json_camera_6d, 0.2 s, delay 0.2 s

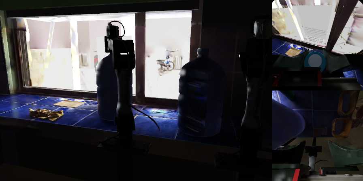R 555 -72 1013, 16 75 64, 95 5 -30, 87. L -139 -260 1383, -2 -21 98, 100 -1 2, 54. Camera 475, 0 -98 -22
{"right": {"position": [0.555, -0.072, 1.013], "rotation": [0.259, -0.659, 0.706, 0.953, 0.052, -0.300], "gripper": 0.087}, "left": {"position": [-0.139, -0.260, 1.383], "rotation": [-0.005, -0.979, -0.205, 1.000, -0.009, 0.018], "gripper": 0.054}}

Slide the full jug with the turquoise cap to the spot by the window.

{"right": {"position": [0.555, -0.072, 1.013], "rotation": [0.258, -0.660, 0.706, 0.953, 0.052, -0.299], "gripper": 0.087}, "left": {"position": [-0.161, -0.262, 1.409], "rotation": [0.031, -0.967, -0.253, 0.997, 0.011, 0.082], "gripper": 0.013}}
